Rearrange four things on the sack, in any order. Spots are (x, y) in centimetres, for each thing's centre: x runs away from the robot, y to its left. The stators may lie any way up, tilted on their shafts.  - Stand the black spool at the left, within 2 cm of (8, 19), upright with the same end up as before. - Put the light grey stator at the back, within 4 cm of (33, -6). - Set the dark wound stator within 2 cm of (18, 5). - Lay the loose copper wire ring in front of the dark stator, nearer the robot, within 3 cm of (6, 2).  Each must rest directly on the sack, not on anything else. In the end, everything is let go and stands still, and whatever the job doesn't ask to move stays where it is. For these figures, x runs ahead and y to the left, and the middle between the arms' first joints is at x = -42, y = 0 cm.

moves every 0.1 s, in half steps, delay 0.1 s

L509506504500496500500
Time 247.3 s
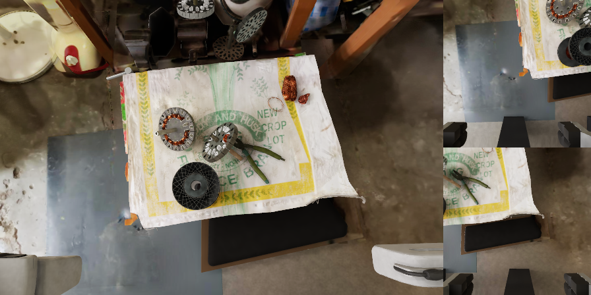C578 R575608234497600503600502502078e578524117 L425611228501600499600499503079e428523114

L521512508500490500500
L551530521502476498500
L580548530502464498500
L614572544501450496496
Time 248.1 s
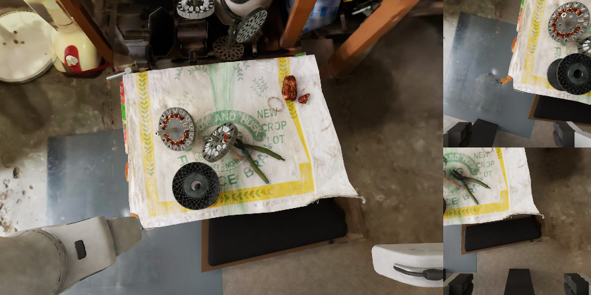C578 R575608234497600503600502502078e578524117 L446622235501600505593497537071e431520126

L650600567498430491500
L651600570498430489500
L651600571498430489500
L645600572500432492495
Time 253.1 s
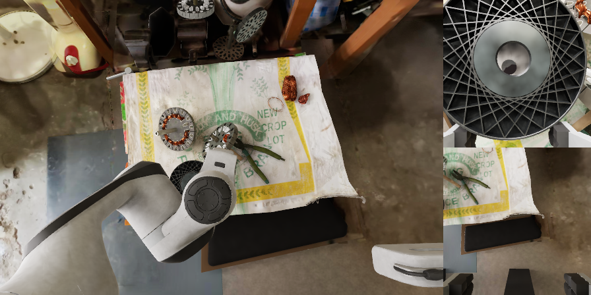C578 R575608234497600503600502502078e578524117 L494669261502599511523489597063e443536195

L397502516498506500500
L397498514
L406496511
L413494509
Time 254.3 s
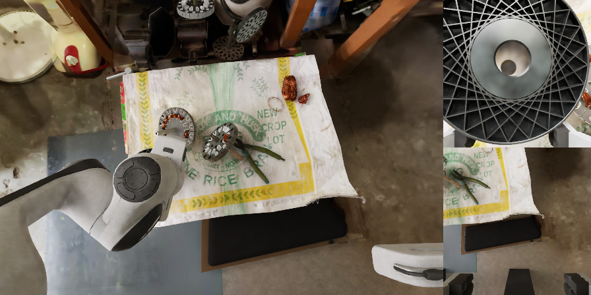C578 R575608234497600503600502502078e578524117 L468670268501599511525489596063e432535196

L486496489
L486496489
L488496489
L491498492
L497498495
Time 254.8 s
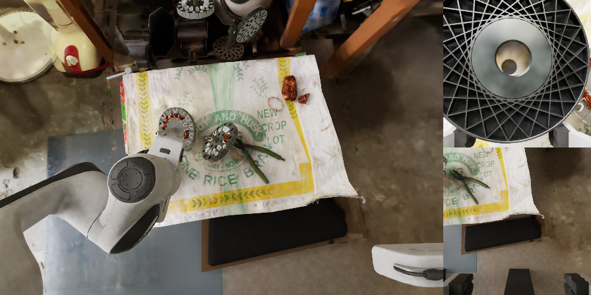C578 R575608234497600503600502502078e578524117 L466669267502599510525490596063e432534195

hold
L504500501
L506500501
L505500503
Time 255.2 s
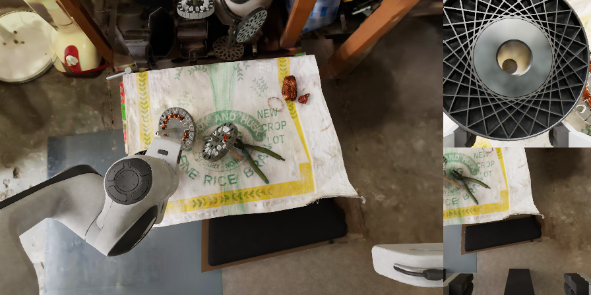C578 R575608234497600503600502502078e578524117 L466669267502599510526490596063e432534194

L504500503
hold
hold
hold
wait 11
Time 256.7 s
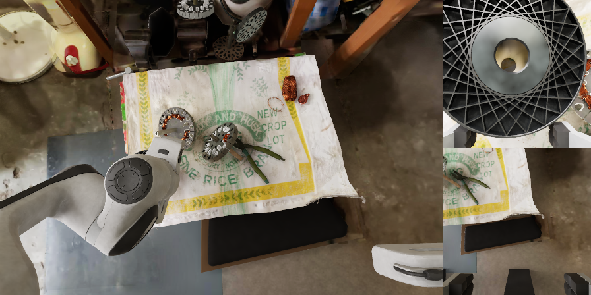C578 R575608234497600503600502502078e578523117 L466669267503599510526490596063e432533194

R491506506500502502500 L504492499
R483512513501504504500 L507482497
R458528534502510511500 L504454501
R432546552503516517500 L495430505
R404568572501522523492 L471420514496476501496
R384584587501528527492 L449420520493454503500
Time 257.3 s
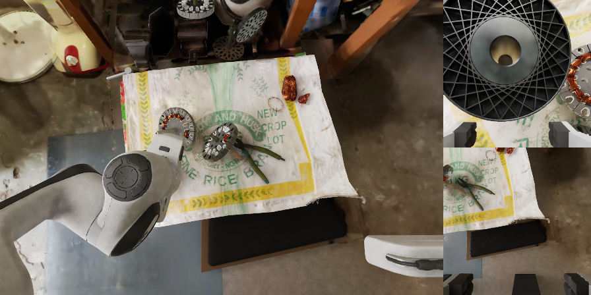C578 R570610238492600506600508498073e578522121 L468664268504599510524489596063e431532192

R374592597500530529496 L424422532491436502492
R371594604500530531500 L410426541491424502500
R370594608500532531492 L401426547491418502494
R372594609500532531500 L398426551489414502494
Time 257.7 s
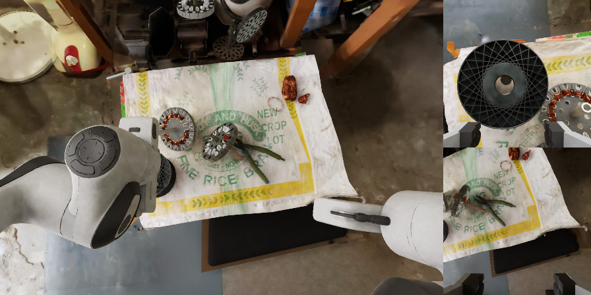C578 R553621250478597512596523486060e577518140 L457653274502600507495493600053e429528185

R373594611500532529493 L406430548490418500500
R373594611500530529500 L415434546490424500500
R376592609503528527494 L431446537492436500496
R378592610505528527500 L443456529491444502500
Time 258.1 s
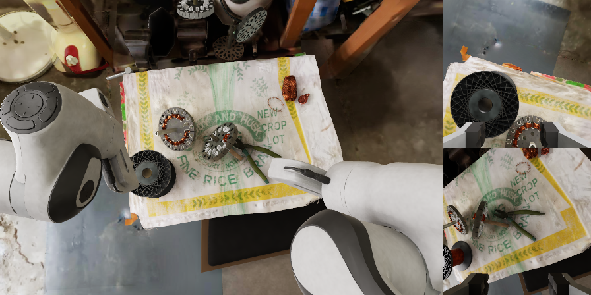C578 R535633264465592518587539471051e571519163 L443642282501600503458498591048e427526183

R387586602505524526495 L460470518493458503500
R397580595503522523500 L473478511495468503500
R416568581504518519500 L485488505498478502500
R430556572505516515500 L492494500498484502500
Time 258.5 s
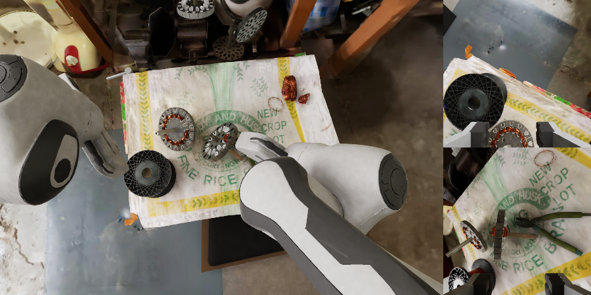C578 R519644277456586525577551461045e563526183 L437638285501600501442500582041e426526183

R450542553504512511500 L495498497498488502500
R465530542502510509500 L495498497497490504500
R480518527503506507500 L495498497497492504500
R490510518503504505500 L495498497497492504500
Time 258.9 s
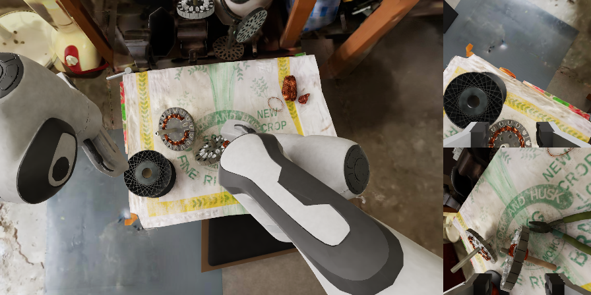C578 R511650284453583528572555457045e559532192 L436637286501600501440500580041e426526183

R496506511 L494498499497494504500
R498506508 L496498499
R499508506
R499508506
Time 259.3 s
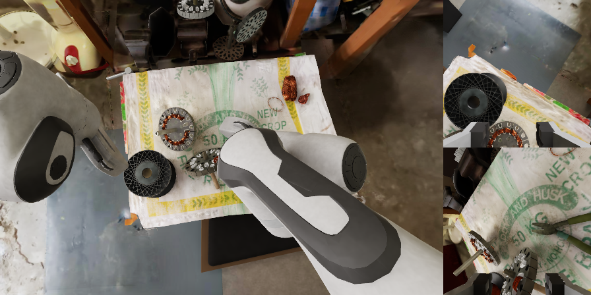C578 R510650285452583529570556457045e559532193 L436637285501600500437501578041e426526183

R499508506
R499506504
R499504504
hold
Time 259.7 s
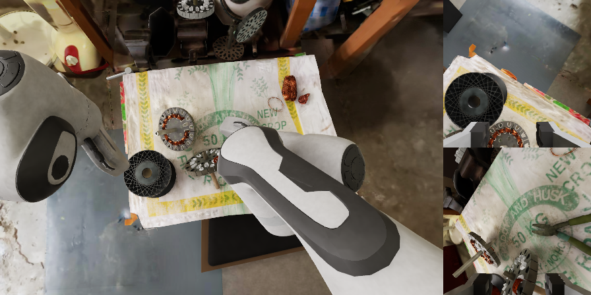C578 R510651285452582530570557457045e559533194 L436637285500600499437501578041e426526183

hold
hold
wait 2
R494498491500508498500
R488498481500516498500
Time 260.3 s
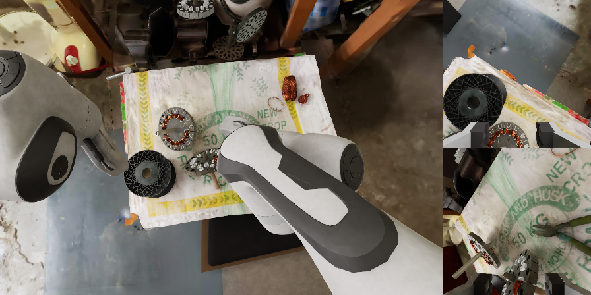C578 R510651286452582530570557457045e559533194 L436637285500600499438500578041e426526183

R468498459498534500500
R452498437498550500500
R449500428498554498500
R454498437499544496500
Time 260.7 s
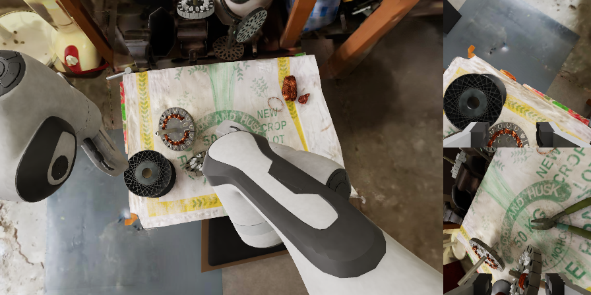C578 R506651280458582539559557444045e556533193 L436637285500600499438500578041e426526183

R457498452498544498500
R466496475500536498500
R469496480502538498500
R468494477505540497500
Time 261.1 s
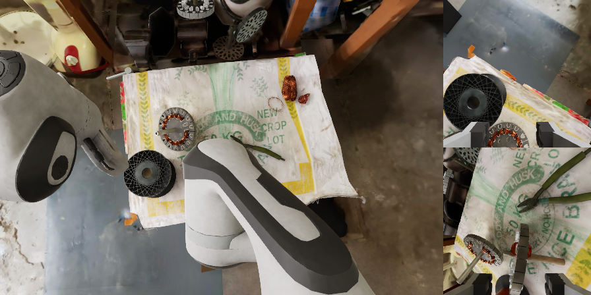C578 R500651270468583546545556430045e546534188 L436637285500600499438500578041e426526183

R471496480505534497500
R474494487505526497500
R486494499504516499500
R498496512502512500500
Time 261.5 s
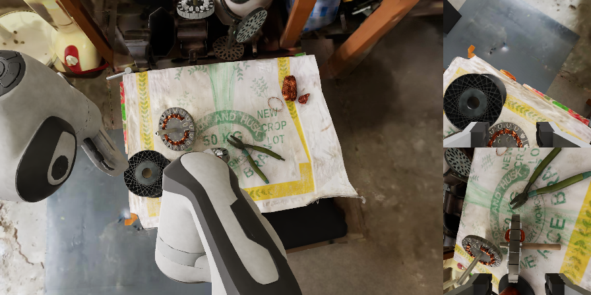C578 R495651264477583550536555425045e536535180 L436637285500600499438500578041e426526183

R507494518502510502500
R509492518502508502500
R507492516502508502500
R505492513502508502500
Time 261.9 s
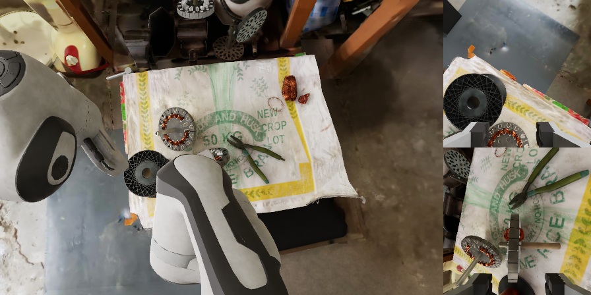C578 R495651265478583551535555424045e534536179 L436637285500600499438500578041e426526183

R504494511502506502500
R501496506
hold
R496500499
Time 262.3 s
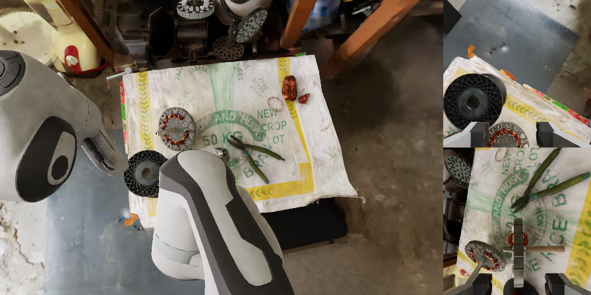C578 R496650267479583552531556423045e534536179 L436637285500600499438500578041e426526183

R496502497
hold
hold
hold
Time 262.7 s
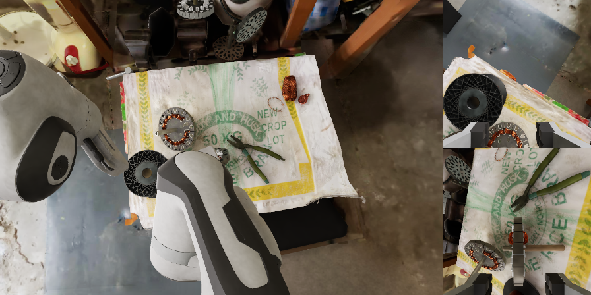C578 R495650266479583552531556423045e533536179 L436637285500600499438500578041e426526183

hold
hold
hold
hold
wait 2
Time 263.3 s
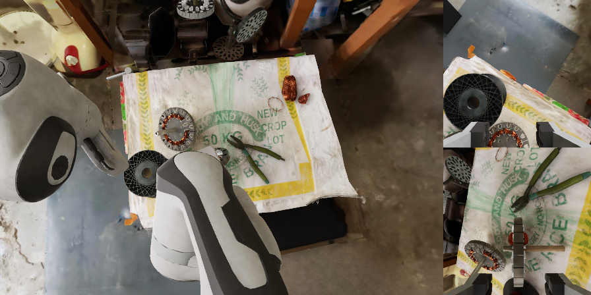C578 R495650266479583552532556424045e533537179 L436637285500600499438500578041e426526183

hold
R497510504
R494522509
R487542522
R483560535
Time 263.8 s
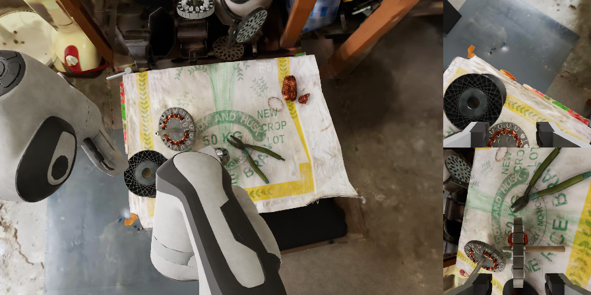C578 R495651267479583552532556424045e532537180 L436637285500600499438500578041e426526183

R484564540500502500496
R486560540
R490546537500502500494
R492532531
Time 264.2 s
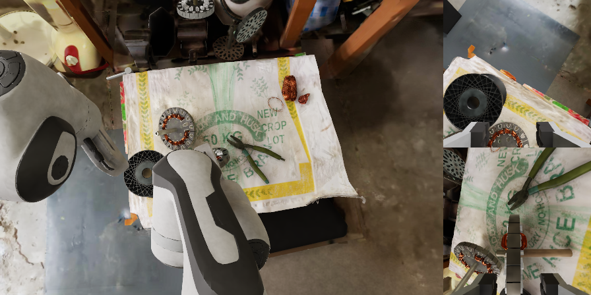C578 R493659270480583552532556423038e528543182 L436637285500600499438500578041e426526183

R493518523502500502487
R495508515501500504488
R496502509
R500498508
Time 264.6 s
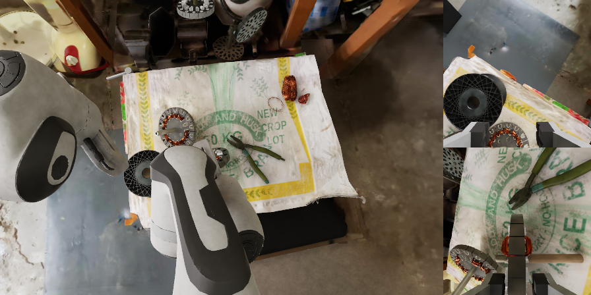C578 R492662273480583553532556424024e525546184 L436637285500600499438500578041e426526183

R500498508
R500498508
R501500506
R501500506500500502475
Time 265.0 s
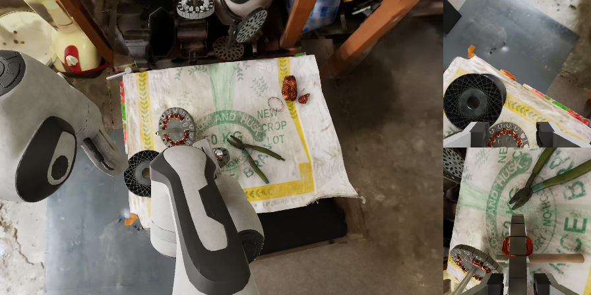C578 R492661273480583553532556424025e525546184 L436637285500600500438500578041e426526183

R501500506500500502475
R499500504500500502487
R499500504500500502487
R499500504500500502487
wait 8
R500488502
R500478502
R500452502
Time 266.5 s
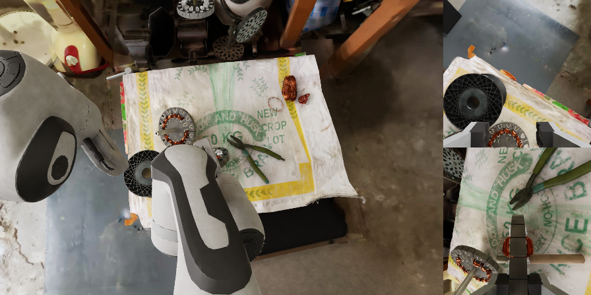C578 R492661273480583553532556424014e526546185 L436637285500600499438500578041e426526183

R500426502
R500392502
R500358502
R499330514505500505490
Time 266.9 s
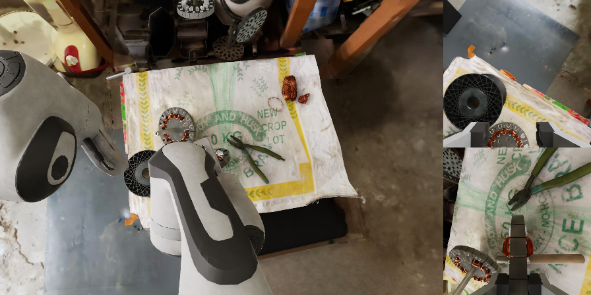C578 R493660273481584550532554422014e530544188 L436637285500600499438500578041e426526183

R501314523507498506490
R512320543509496504490
R523332560510496502490
R531372580508498502490
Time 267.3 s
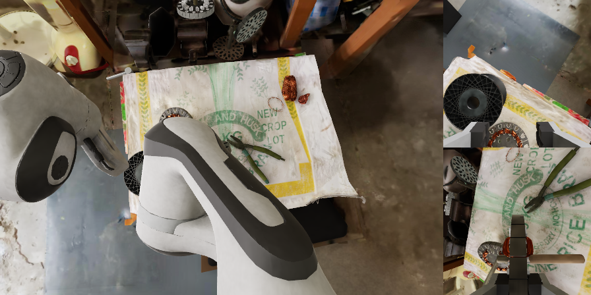C578 R493641276480584550531554422014e542538192 L436637285500600499438500578041e426526183

R532406592
R533444601
R528474604
R522498604
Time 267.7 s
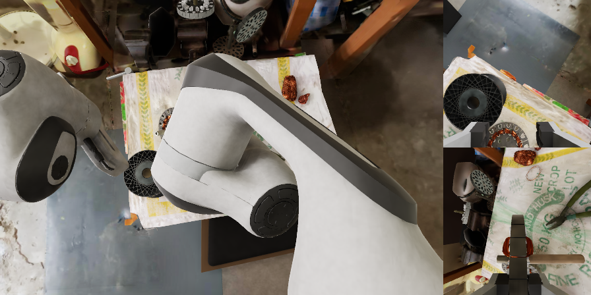C578 R501632289480583553531556423014e551539199 L436637285500600499438500578041e426526183

R516508603
R514510603
R513506605
R515500607
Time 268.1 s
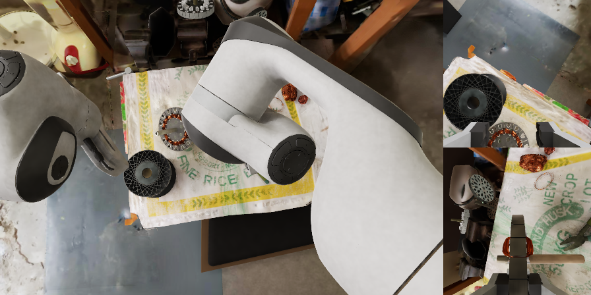C578 R507639303480583552530555423014e555550210 L436637285500600499438500578041e426526183

R516498611
R518496612
R517496609509496504490
R504482582510496502490
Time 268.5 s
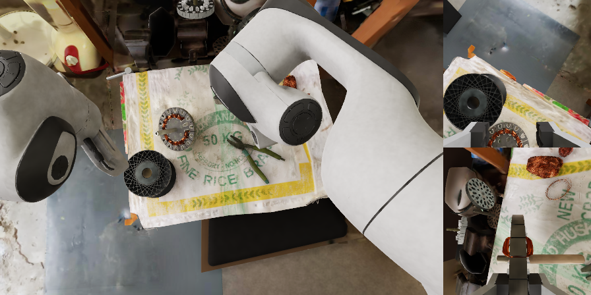C578 R513647317480583551530555422014e557563220 L436637285500600499438500578041e426526183

R487466553508496502490e471550512
R471450525506494501490e469522500
R461438512506492499490
R460432508508492500490
